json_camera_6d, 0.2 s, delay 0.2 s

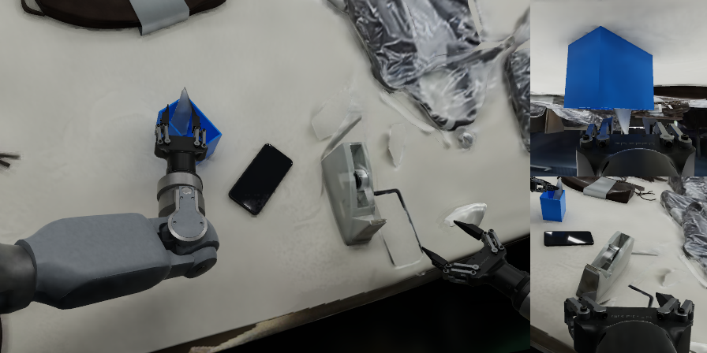R 343 115 891, -56 -45 70, 80 -53 29, 89. L -164 -128 878, -13 -78 61, -95 -7 -29, 46. Camera 865, 31 -39 -87
{"right": {"position": [0.343, 0.115, 0.891], "rotation": [-0.240, -0.718, -0.653, 0.796, -0.531, 0.291], "gripper": 0.089}, "left": {"position": [-0.164, -0.128, 0.878], "rotation": [-0.268, 0.619, 0.738, -0.955, -0.069, -0.289], "gripper": 0.046}}

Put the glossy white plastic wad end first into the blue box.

{"right": {"position": [0.373, 0.108, 0.918], "rotation": [-0.364, -0.652, -0.665, 0.716, -0.652, 0.248], "gripper": 0.089}, "left": {"position": [-0.167, -0.095, 0.843], "rotation": [-0.264, 0.621, 0.738, -0.957, -0.075, -0.280], "gripper": 0.046}}
